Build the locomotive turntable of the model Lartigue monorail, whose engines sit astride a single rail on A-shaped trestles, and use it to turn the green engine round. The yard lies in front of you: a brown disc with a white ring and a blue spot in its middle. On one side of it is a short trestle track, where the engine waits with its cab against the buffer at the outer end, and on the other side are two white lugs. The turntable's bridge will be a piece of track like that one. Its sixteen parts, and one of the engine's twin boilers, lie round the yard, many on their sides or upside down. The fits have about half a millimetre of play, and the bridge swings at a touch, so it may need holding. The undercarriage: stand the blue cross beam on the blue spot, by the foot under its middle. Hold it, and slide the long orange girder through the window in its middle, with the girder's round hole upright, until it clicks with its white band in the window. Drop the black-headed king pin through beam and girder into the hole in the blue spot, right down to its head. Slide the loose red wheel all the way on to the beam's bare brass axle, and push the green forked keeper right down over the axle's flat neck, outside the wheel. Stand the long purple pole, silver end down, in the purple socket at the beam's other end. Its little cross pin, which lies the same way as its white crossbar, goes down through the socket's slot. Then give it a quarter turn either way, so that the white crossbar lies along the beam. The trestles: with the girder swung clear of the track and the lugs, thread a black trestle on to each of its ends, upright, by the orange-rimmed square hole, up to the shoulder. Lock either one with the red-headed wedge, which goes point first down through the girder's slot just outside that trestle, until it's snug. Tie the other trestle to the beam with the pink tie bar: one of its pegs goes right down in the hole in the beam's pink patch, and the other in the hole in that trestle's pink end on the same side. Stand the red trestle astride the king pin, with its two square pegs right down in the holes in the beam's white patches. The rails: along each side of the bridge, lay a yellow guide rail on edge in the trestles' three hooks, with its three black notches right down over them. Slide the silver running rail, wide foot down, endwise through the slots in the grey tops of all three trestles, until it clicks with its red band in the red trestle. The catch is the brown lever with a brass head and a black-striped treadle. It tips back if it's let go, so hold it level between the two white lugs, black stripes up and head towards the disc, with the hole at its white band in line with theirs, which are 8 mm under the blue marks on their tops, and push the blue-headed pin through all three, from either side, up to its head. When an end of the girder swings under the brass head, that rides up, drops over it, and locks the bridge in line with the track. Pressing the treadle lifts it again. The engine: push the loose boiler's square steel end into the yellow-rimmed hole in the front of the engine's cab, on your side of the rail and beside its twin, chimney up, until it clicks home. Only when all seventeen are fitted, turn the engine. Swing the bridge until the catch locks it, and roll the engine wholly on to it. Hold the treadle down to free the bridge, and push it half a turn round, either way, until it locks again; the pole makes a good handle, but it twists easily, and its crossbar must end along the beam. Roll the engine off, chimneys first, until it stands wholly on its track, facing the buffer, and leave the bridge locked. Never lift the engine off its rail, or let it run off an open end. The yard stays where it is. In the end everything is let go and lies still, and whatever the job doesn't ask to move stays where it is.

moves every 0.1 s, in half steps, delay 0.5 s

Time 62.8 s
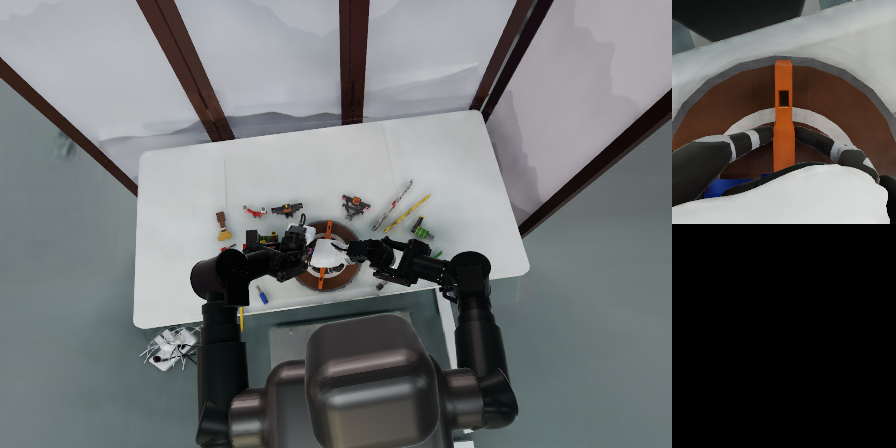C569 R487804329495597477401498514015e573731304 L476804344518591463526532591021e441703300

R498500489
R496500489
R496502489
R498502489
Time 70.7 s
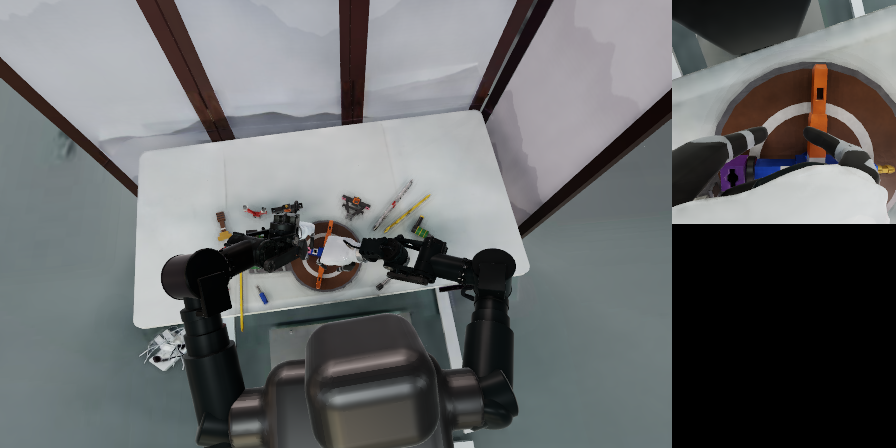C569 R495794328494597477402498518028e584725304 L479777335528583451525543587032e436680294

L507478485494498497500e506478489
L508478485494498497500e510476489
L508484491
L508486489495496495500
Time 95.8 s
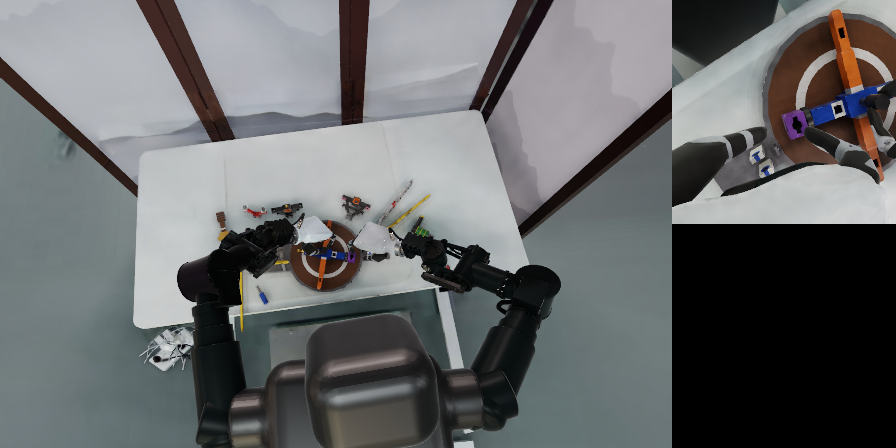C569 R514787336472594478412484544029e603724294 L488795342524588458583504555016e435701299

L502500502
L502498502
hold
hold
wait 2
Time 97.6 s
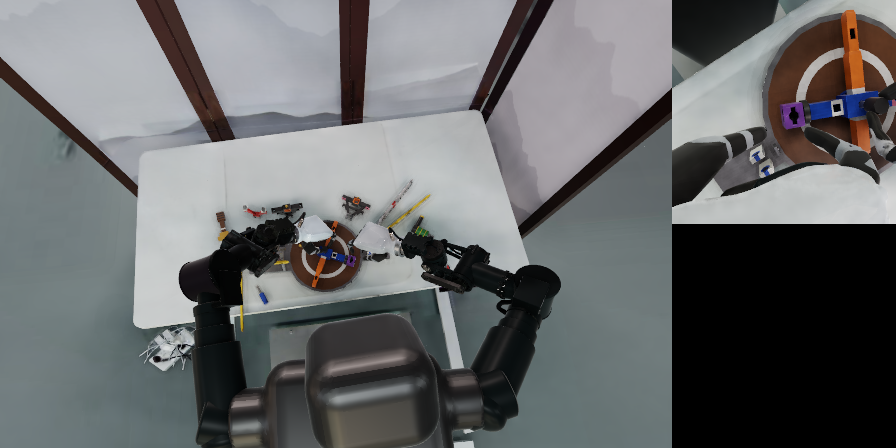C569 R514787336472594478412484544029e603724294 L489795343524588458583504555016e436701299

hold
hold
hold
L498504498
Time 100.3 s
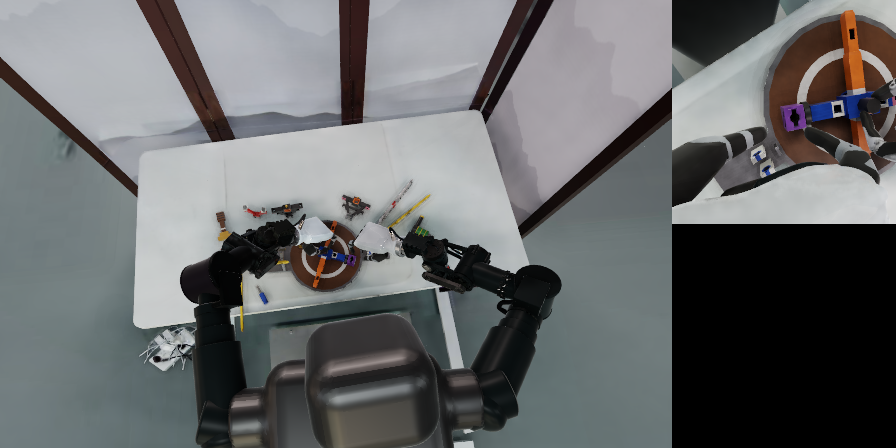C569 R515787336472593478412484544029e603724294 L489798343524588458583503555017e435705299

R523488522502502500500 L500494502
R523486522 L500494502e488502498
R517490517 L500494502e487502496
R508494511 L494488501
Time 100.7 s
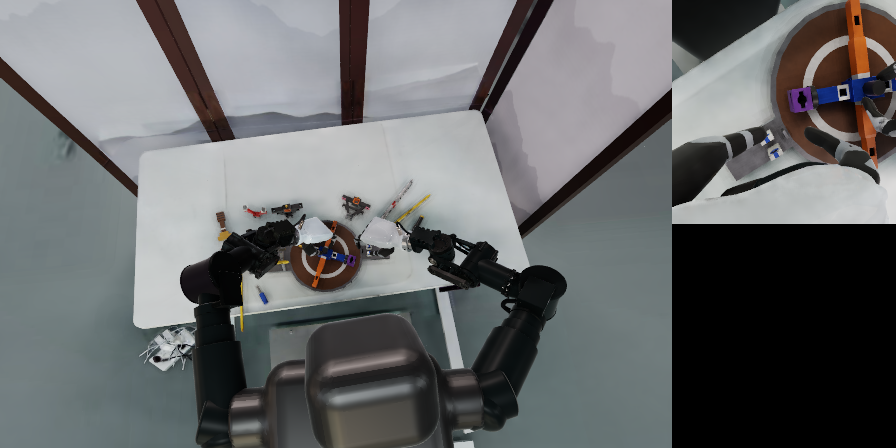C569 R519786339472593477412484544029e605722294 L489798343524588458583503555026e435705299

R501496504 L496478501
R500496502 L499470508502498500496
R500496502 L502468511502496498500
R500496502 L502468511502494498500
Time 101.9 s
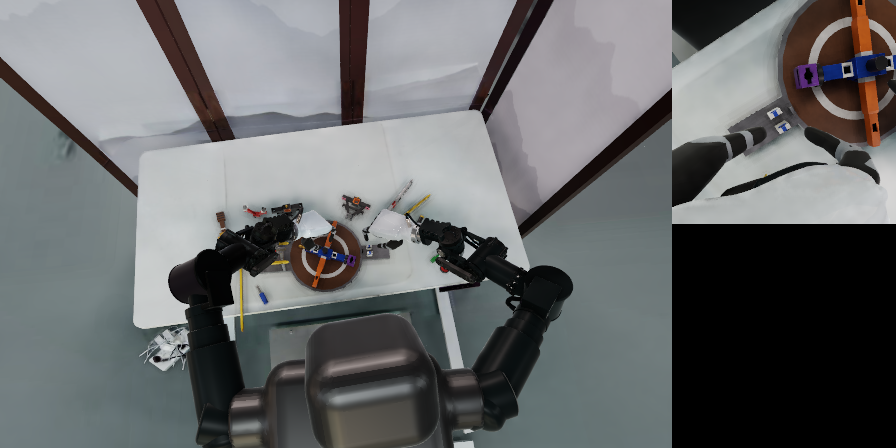C569 R524783344472593479412484545029e607720293 L489789345528588461579502561029e432699298

L486488526502486498500
L486488524504486499500
L484490524504486499500
L485492520502486498500
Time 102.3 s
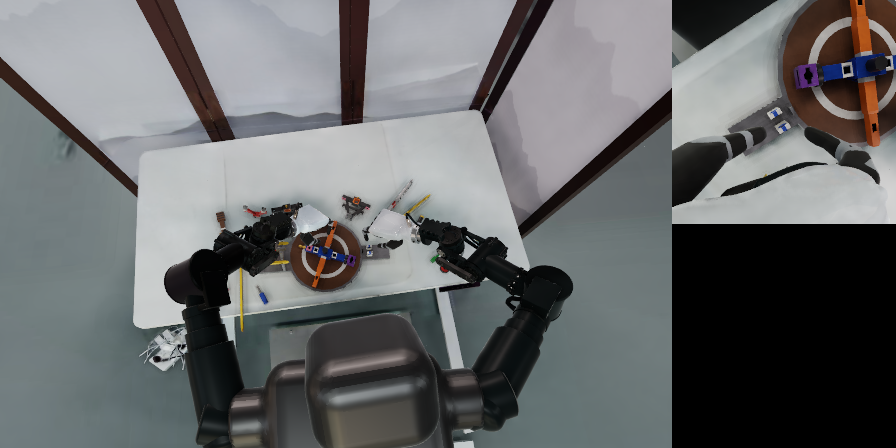C569 R524783344472593479412484545029e607720293 L488786349533588466572500569029e430697297

L482492521502486498500
L480494521500486498500
L478494523500486498500
L476494522502486500500
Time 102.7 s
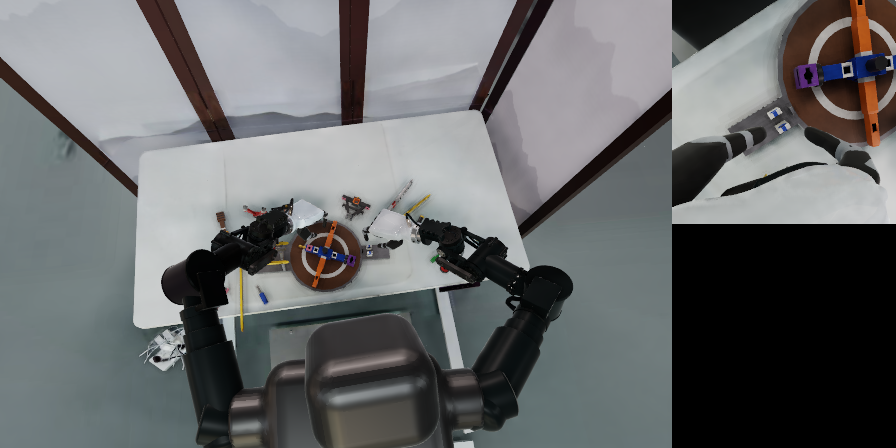C569 R524783344472593479412484545030e607720293 L485785354537588471564498576029e429697297

L483496517502488500500
L483496516502490498500
L479496517500488498500
L474496520500486498500
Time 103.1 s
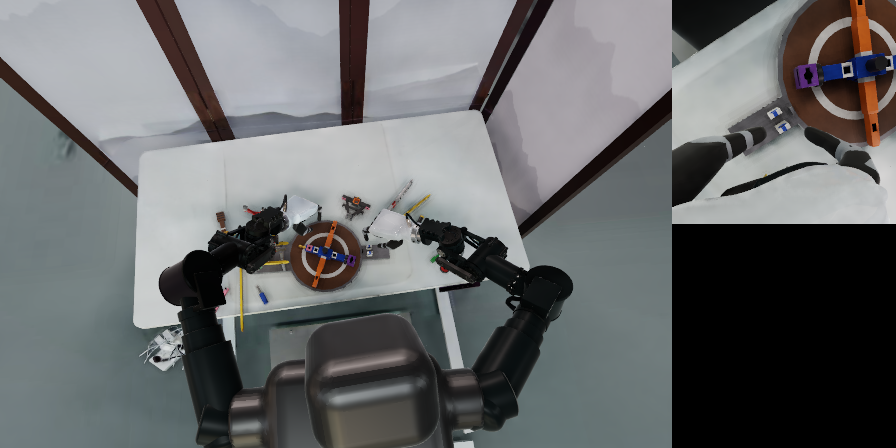C569 R524783344472593479412484545030e607720293 L482784358541588476557497582029e428697296

L477496519500486498500
L475498518500486500500
L477498517502488500500
L477498517502488500500
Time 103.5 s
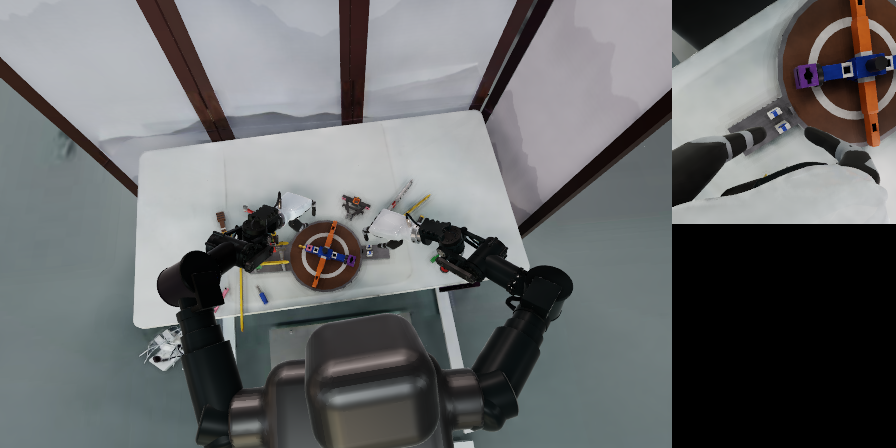C569 R524783344472593479412484545030e607720293 L478783362543588480549496587029e427697296

L475498516500488498500
L475498516500486498500
L473500516500486500500
L473500516500486500500
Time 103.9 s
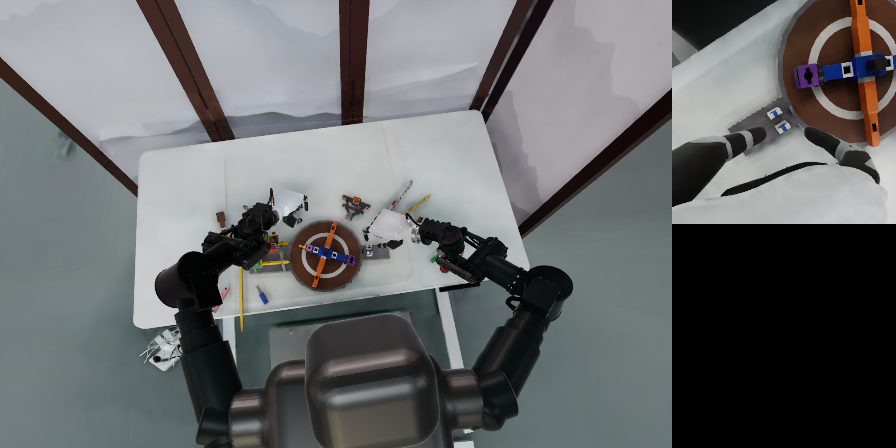C569 R524783344472593479412484545030e607720293 L473783365545588485541495591029e426697296

L477498515500488498500
L478500513500488498500
L474502512500486500500
L472502512500486500500
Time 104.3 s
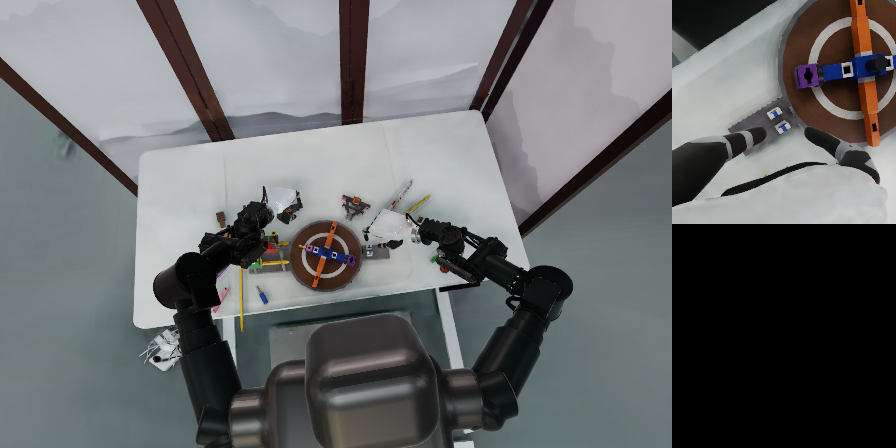C569 R524783344472593479412484545030e607720293 L468783368547588489532495594029e425698295

L471500514500486498500
L471500514500484498500
L480500509500490500500
L481504507498490500500
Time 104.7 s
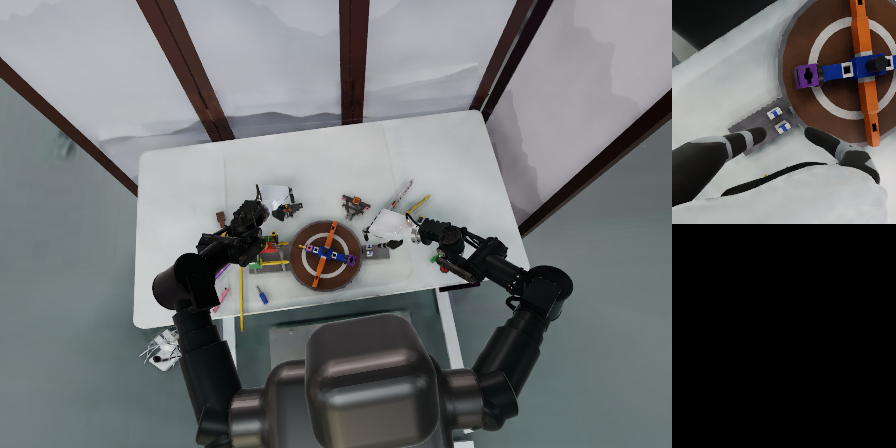C569 R524783344472593479412484545030e607720293 L464783371548588493524495597029e424699295

L474506508498484500500
L473506506498482500500
L477506506498486498500
L479504507500488498500
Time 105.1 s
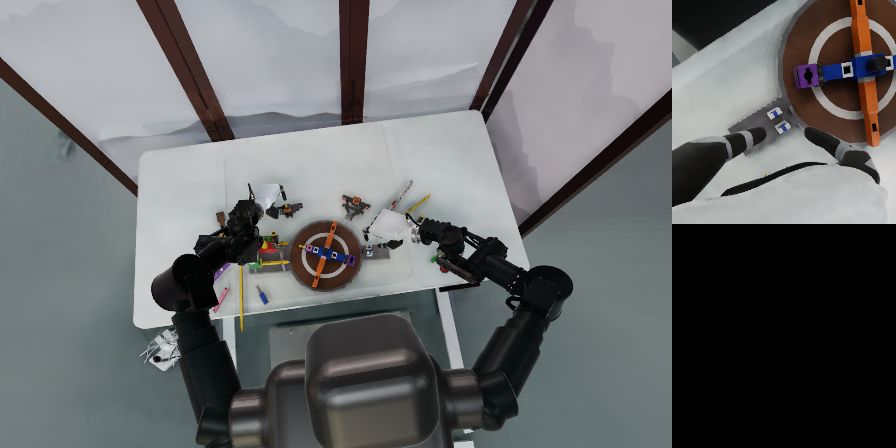C569 R524783344472593479412484545030e607720293 L458783373549587498514495599029e423700295

L479508503500486500500
L484510499498486500500
L488512496496488499500
L492510499498490500500
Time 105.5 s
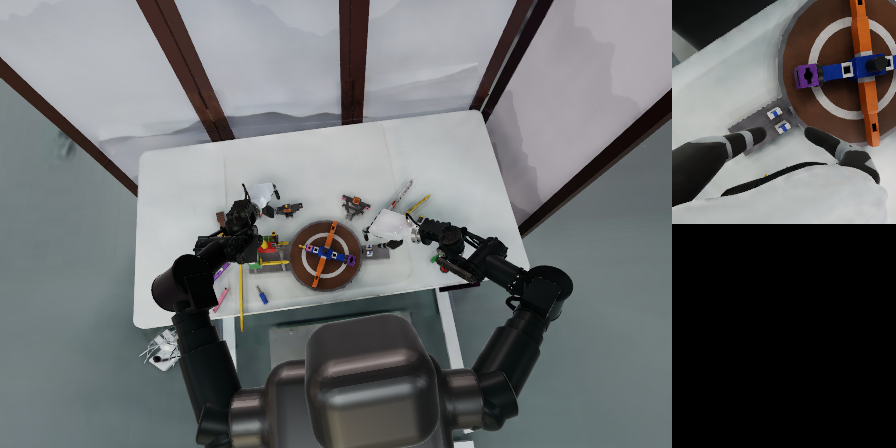C569 R524783344472593479412484545030e607720293 L454784375549587502504496600029e423701295

L492508499500490498500
L492506499500490498500
L492508497498492500500
L496508497
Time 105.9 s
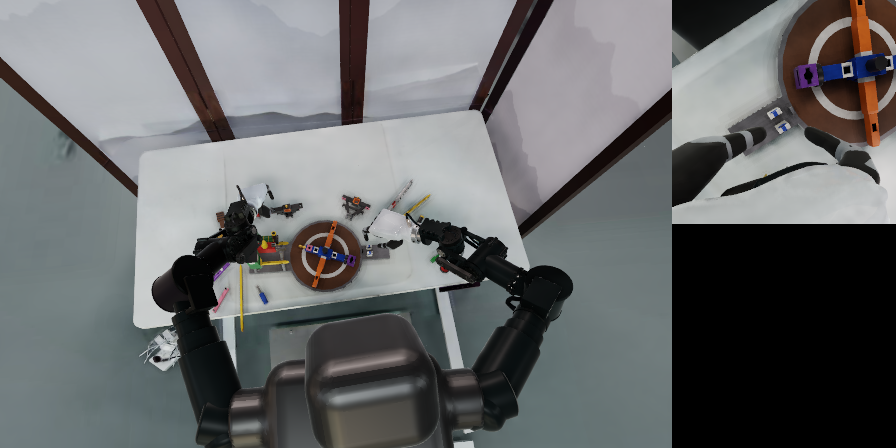C569 R524783344472593479412484545030e607720293 L450786375549587506494497600029e423702295

L500508498498496500500
L500506500
L502506500
L502508498500498498500
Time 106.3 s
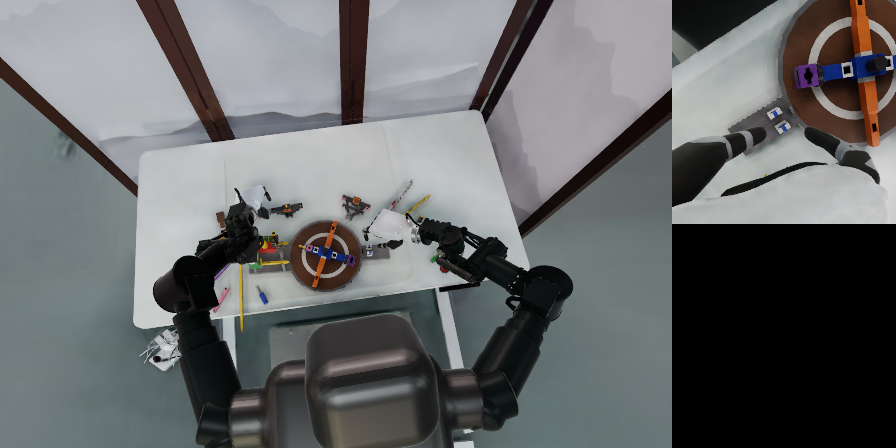C569 R524783344472593479412484545030e607720293 L448788375549587509487498599029e423703295

L502508498500496498500
L502508498
L502508498
L500506500500496500500
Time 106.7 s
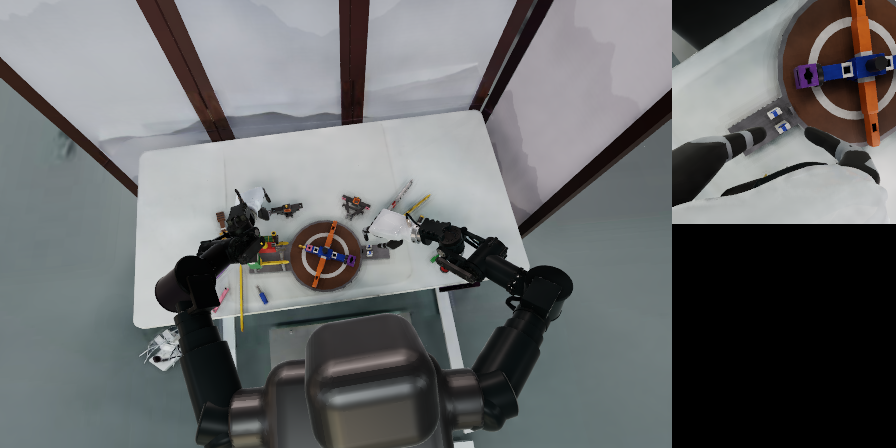C569 R524783344472593479412484545030e607720293 L448789375549587509484499599029e424704295

L500506500
L502506498
L500506498500498500500
L500504500
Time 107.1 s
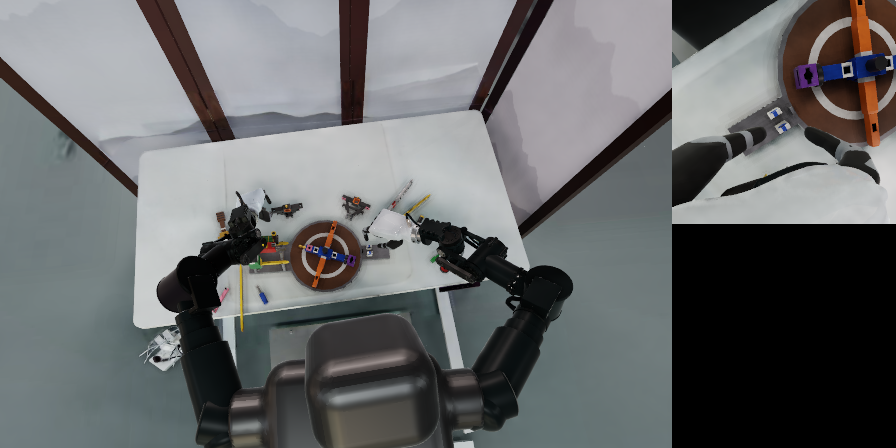C569 R524783344472593479412484545030e607720293 L448791374549587510483499598029e424705295

hold
hold
hold
L504506501
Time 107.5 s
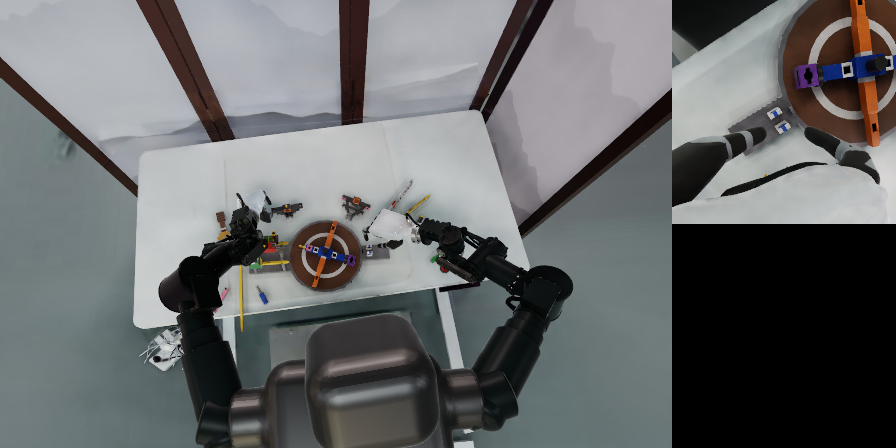C569 R524783344472593479412484545030e607720293 L448792374549587511481499598029e424706295

L506512501
L506514501
L506514501
L506512501
L506510501
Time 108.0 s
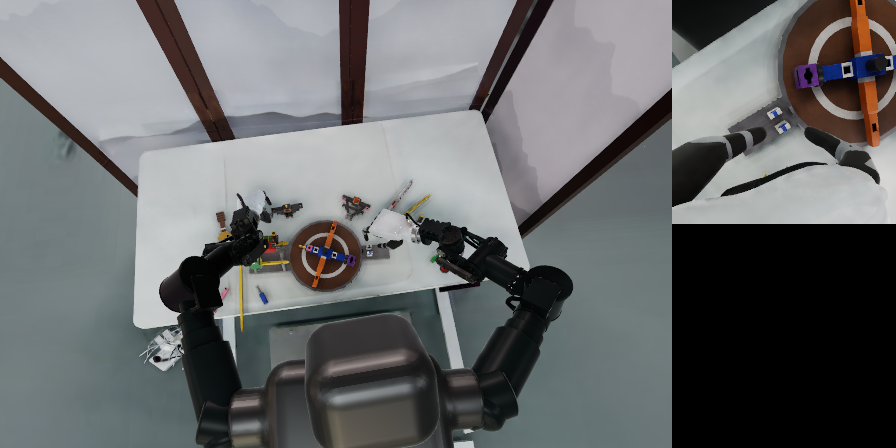C569 R524783344472593479412484545030e607720293 L448793374549587511480499598029e425707296

L504508501500500500492
L502506502500500500492
L500504502500500500489
L500502502500500498492
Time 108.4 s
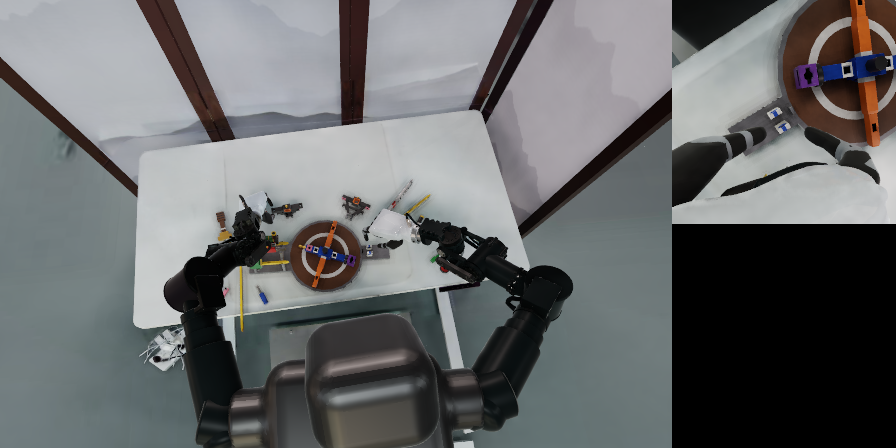C569 R524783344472593479412484545030e607720293 L449796374549587511480499598029e426709296

L502502500500500498487
L500500500500500500490
L500500500500500500490
L500500500500500500491
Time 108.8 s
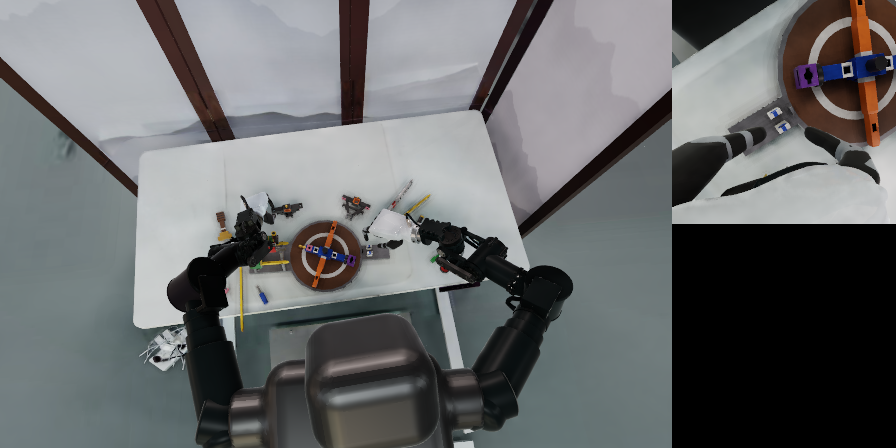C569 R524783344472593479412484545030e607720293 L449797374548587511480499598019e427710296

hold
L500496500
L500492500
L500486500
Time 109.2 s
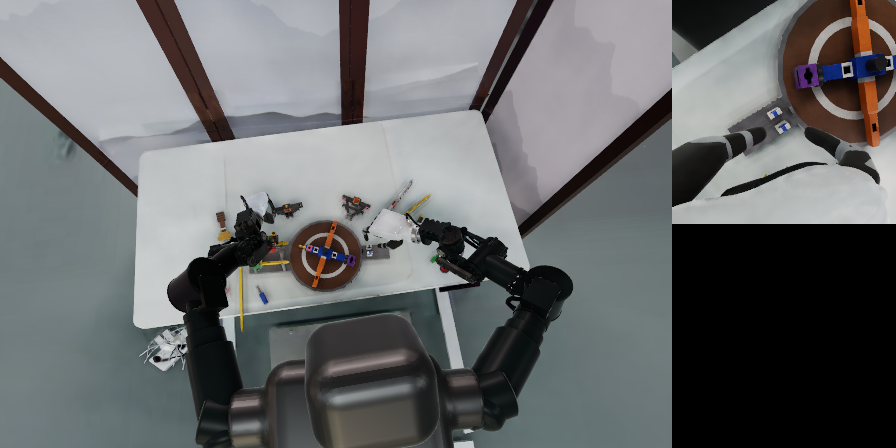C569 R524783344472593479412484545030e607720293 L449797375549586511480499598014e427710296

L500478502
L500484502
L499490504
L500496502
L500496502
L500496502
L500496502
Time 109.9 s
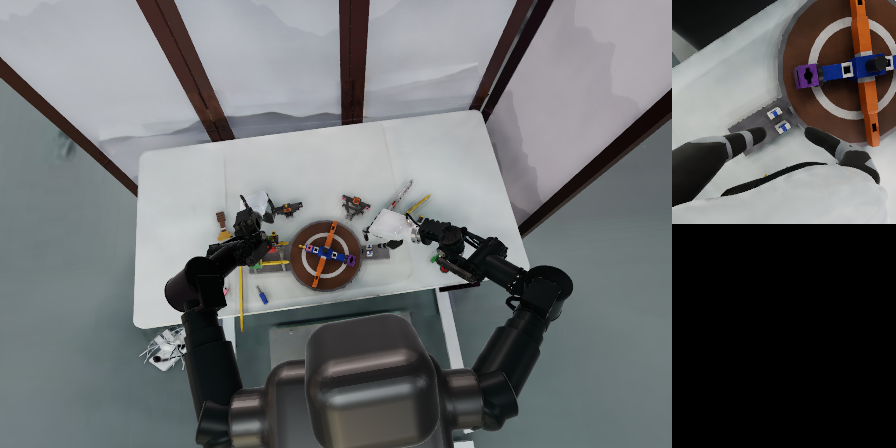C569 R524783344472593479412484545030e607720293 L449795374549587511480499598014e426709296

hold
hold
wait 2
R500496500499506506500 L502488500
R498492500498510512500 L502476498
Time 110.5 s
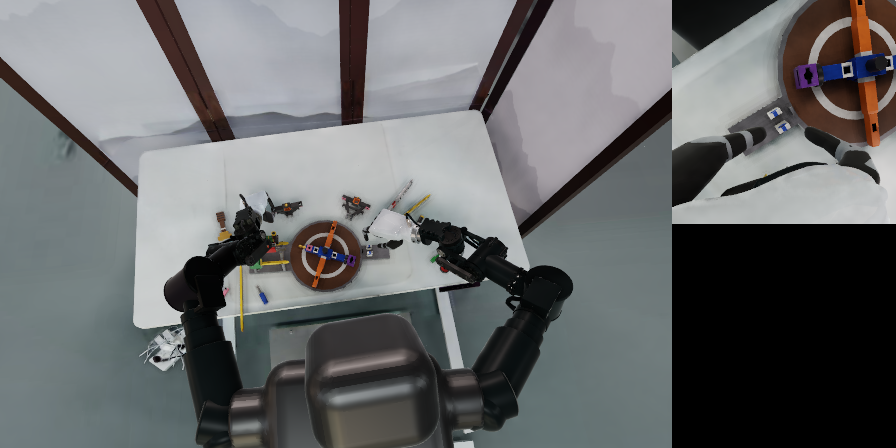C569 R524783344472593479412484545030e607720293 L449795374549587511480499598014e426708296

R500494498498512512500 L502470498
R500496498498512512500 L502470498
R501494496498508510508 L504470499
R501496496499508508508 L505470497
R500492500499508508505 L505470497
R500492498499506508500 L505470497
R500492498499506506500 L507470497
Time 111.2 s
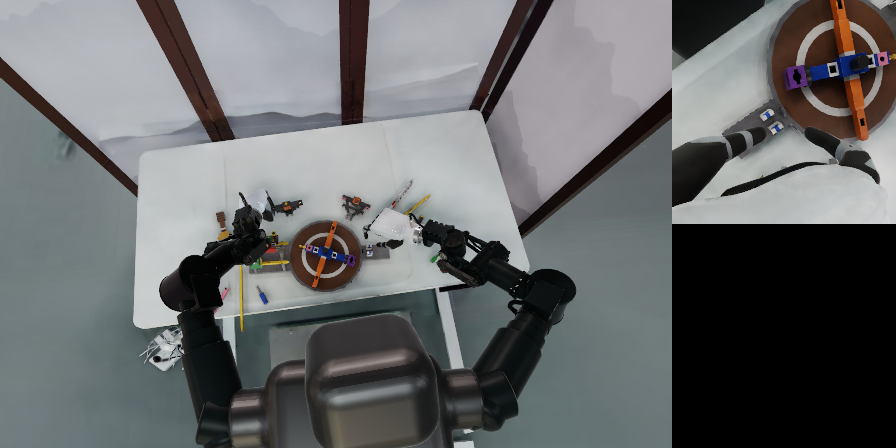C569 R523781344463591480417477551030e608721291 L450790374549587511480499598014e425704296

R498492498499508506500 L507470497
R498490498499508508500 L507470497
R501496496497504506500 L505480497
R502496498499504504500 L507480495e510474500
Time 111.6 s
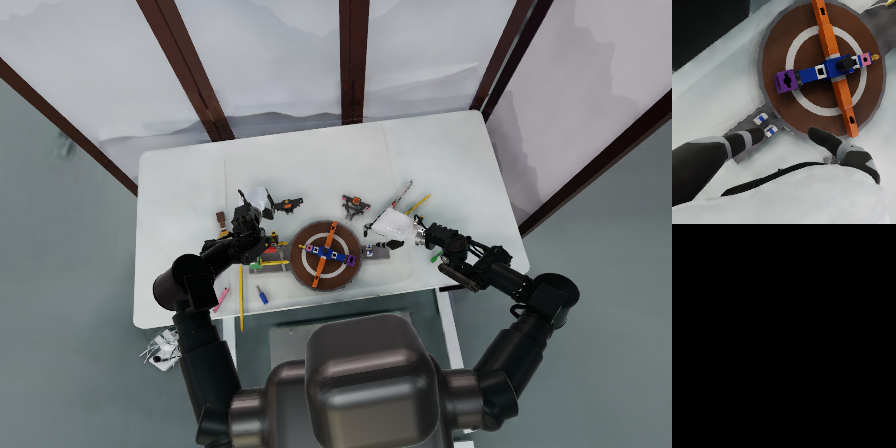C569 R523779344456588482421472555034e610722289 L451785373549587511480499598014e424700295

R500490500499506506500 L507476493e512468500
R498490498499506508500 L515468496
R498490498499506506500 L513470496
R500490498499506506500 L509472493
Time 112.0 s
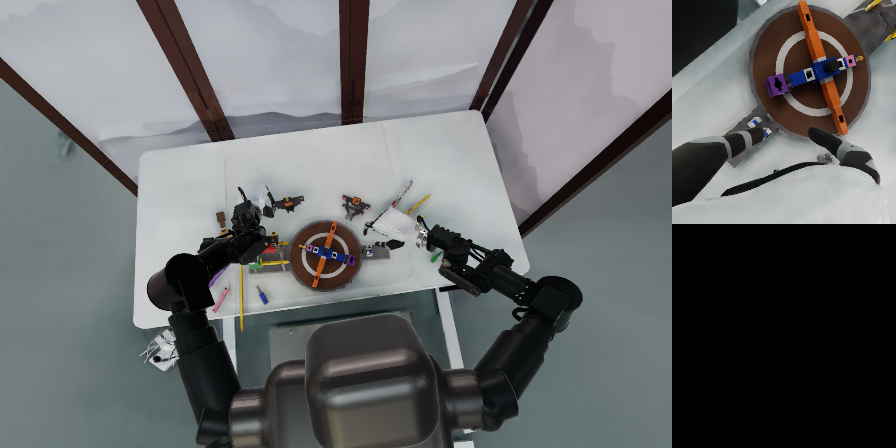C569 R522776344451586484425469559034e611722288 L452779372549586511480499598014e423695294

R500488500499506508500 L509472493
R500490498497508508500 L509472493
R500492498499506506500 L507474495e515470496
R498490498499506506500 L511478492498500498491e517468497
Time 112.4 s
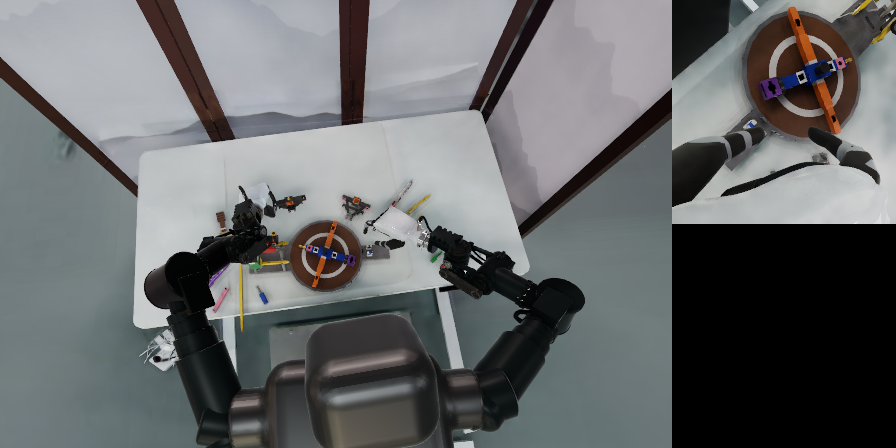C569 R522774344447584485429466561034e612722287 L454775370549586511480499598014e424690294

R498486500499508508500 L522478489499502496491
R498484498499508508500 L523482485497500495491
R500486498499508508500 L517484483497498495491
R498484498499508508500 L517482484497500495491
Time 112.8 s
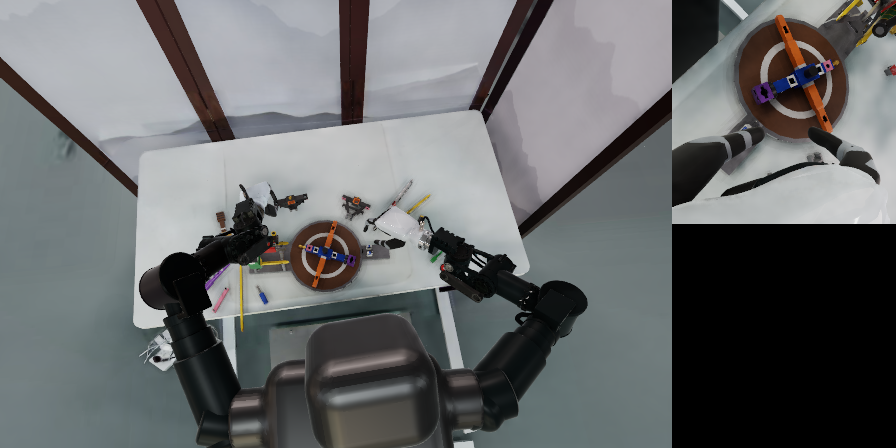C569 R522771344442581487433463565034e613723285 L455770369549586511479500598014e424686292

R498486498497508508500 L515482484497500493491e511474492
R498492498499504506500 L510488489e515476494
R500492500499504506500 L516492490499500496491
R498486500499506508500 L521498483495498491491
